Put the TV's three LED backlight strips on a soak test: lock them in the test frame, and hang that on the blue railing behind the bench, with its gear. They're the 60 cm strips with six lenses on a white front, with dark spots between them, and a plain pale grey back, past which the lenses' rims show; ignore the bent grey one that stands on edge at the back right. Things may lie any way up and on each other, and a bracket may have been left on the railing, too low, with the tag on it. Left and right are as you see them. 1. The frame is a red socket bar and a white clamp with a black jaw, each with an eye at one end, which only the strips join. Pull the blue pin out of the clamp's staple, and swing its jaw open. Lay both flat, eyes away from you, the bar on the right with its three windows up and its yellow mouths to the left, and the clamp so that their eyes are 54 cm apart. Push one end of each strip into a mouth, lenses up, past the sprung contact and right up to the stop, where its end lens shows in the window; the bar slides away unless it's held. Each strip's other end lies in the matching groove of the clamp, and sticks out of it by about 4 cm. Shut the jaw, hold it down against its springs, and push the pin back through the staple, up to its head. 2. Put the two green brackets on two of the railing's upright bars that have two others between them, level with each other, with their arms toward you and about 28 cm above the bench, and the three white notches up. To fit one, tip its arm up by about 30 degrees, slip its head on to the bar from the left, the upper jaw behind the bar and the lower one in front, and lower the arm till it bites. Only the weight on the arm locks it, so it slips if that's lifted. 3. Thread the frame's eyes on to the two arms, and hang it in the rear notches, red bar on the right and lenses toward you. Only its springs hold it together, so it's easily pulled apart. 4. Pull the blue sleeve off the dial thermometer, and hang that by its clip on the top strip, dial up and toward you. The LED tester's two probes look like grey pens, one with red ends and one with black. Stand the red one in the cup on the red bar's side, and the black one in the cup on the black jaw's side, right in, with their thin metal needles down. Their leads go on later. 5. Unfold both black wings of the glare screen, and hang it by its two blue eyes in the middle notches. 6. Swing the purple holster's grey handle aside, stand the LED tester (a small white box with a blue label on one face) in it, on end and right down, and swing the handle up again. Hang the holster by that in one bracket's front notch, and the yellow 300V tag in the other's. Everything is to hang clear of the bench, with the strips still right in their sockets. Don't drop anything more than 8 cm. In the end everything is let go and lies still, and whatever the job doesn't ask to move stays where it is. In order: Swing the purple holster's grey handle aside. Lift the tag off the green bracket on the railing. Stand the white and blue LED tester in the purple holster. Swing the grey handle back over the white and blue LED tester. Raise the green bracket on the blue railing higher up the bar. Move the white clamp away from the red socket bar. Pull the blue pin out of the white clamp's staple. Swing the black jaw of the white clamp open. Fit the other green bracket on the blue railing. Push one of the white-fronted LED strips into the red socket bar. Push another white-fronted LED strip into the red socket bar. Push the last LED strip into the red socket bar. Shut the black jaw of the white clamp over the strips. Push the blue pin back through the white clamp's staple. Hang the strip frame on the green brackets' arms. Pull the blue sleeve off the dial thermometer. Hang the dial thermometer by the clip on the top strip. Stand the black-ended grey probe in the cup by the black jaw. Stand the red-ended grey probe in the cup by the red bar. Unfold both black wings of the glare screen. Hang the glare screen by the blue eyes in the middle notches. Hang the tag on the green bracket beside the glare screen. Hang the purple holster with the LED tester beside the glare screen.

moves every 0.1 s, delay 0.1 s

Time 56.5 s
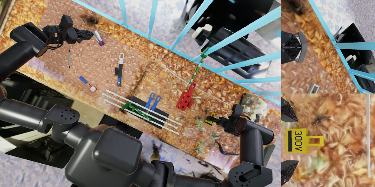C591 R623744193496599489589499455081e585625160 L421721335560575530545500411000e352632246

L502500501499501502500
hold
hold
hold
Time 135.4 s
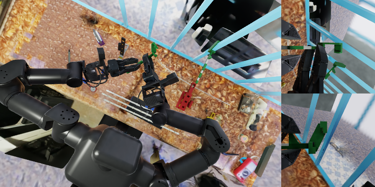C591 R506691295489548587549579463034e577653190 L495696286594524524534445424034e356650253

L503500500
L503500501
L502500501
L502499501
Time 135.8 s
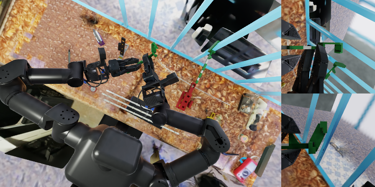C591 R506691295489548587549579463034e577653190 L496696286594524524534445424034e356651254

L503500501
L503500501
L503500501
L503500501
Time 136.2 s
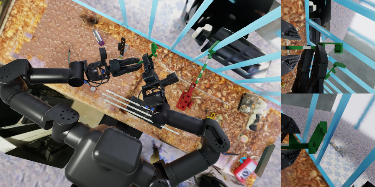C591 R506691295489548587549579463034e577653190 L497696286594524524534445424034e357652254

L502500501501499500500
L501499500
hold
hold
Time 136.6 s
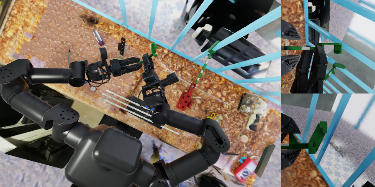C591 R506691295489548587549579463034e577653190 L497696287594524525534445424034e357653255

hold
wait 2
L500500500501500500466
L500500500500500500466
L500500500500500500476
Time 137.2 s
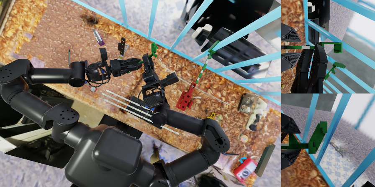C591 R506691295489548587549579463034e577653190 L497696286594524525534446423008e357653255

L500500500500500500493
L500500500500500500493
L500501500500500500493
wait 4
R500500500500500500524
R500500500500500500524
R500500500500500500521
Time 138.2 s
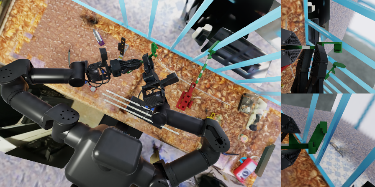C591 R506691295489548587549579463048e577653190 L497697286594524525534445423008e357653255

R500500500500500500509
hold
hold
hold
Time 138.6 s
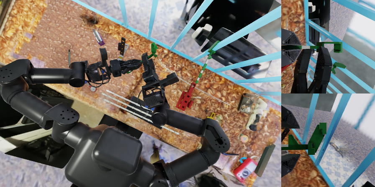C591 R506691295489548587549579463056e577653189 L497697286594524525534446423008e357653255

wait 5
R500498494 L500500503
R501496489 L499500506
R501495486 L499500507
R501495485499499499500 L499501507
R501495485 L499501507500500501493
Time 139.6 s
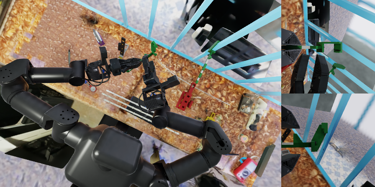C591 R507689290490548587549579463056e578652187 L497697289594524525534446423008e357653255

R501495486 L499501506
R501496485 L499499507
R501496487499499499500 L498500506
R501500487498498496500 L497496505500500501493
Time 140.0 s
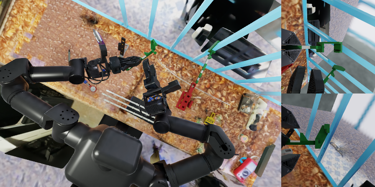C591 R507687286489548587550578463056e580651184 L496697291594525525535446423008e357653255

R501504486497497494500 L495492503499499503493
R500506485497496494500 L495488503
R501505485497496494500 L495487502500500502493
R501505485497496493500 L494489503500500503493
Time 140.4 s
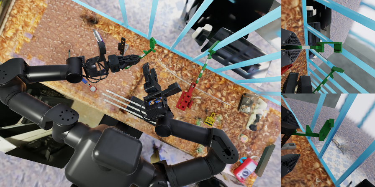C591 R508688280489552585557573463056e582648181 L495695292593528525537446425008e356650254

R501503490499498496500 L497491502
R501504490498497495500 L495491503500499502493
R501507487496495493500 L492492503499499504493
R501506486496494492500 L490488506500498505493
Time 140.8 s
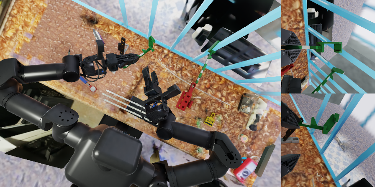C591 R508690275490556582566566464056e583645178 L492691293591533525540447426008e355645252

R501506487497495492500 L491489506500498505493
R501507487496495492491 L490489506500499505493
R501508486496494492491 L490490506499499505493
R502507486496494492493 L489490508500498505493
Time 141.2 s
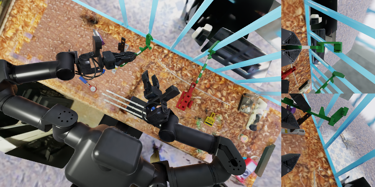C591 R509693270490561579575556466050e585641174 L488688295588540526545448427008e353640250

R502506488496495493500 L491491507500498504493
R501505488497495493479 L490492507500498504493
R501507487496494492480e502497492 L489492507500498505493
R501508486496493492485 L488492509499498506493
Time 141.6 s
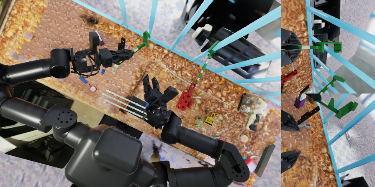C591 R509696265491566574583546470033e585638171 L484685297584546528551451429008e352637248

R502505491497495494494 L492493507500498504493
R502505490497495494492 L492492508500498504493
R502507488496494493493 L489494506499498505493
R502508487495493492495 L488491510500498505493e500491497
